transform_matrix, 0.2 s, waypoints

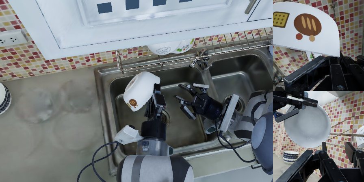R 460 -202 271, 50 78 36, 79 -59 17, 40. L 447 -108 374, 96 -29 3, -10 -23 97, 6. Camera 141 18 1113, 38 -8 -92, -20 -98 0
right matrix: -0.351 0.789 0.505 0.460 -0.199 -0.589 0.783 -0.202 0.915 0.174 0.364 0.271; gripper: 0.040
left matrix: 0.274 -0.099 0.957 0.447 0.929 -0.229 -0.290 -0.108 0.248 0.968 0.029 0.374; gripper: 0.006

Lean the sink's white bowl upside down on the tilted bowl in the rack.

right matrix: -0.358 0.788 0.500 0.452 -0.225 -0.593 0.773 -0.240 0.906 0.165 0.390 0.262
left matrix: 0.171 -0.146 0.974 0.459 0.946 -0.250 -0.204 -0.116 0.274 0.957 0.096 0.413; gripper: 0.000
